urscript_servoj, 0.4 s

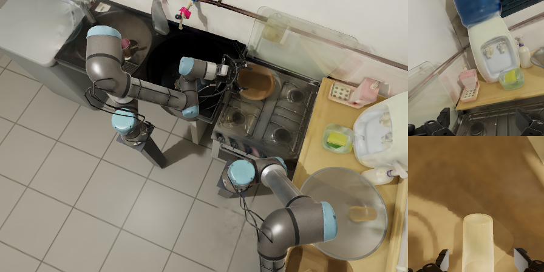R joints -58 -57 90 -106 -76 -105, -381 -784 40, 38 -5 -92, 66 71 24, 88. L joints 30 -84 127 -206 -98 -155, 386 -178 352, 34 -90 -28, -90 -22 -37, 88. Camera -233 -225 1369, 27 12 -96, 41 -91 0
servoj([-1.0055, -0.9947, 1.5779, -1.8414, -1.3215, -1.8302]) # right
rq_move(0) # right
servoj([0.5211, -1.4647, 2.2120, -3.6013, -1.7186, -2.6981]) # left
rq_move(0) # left

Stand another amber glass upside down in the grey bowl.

servoj([-0.9794, -0.9355, 1.6549, -1.9797, -1.3220, -1.8024]) # right
rq_move(1) # right
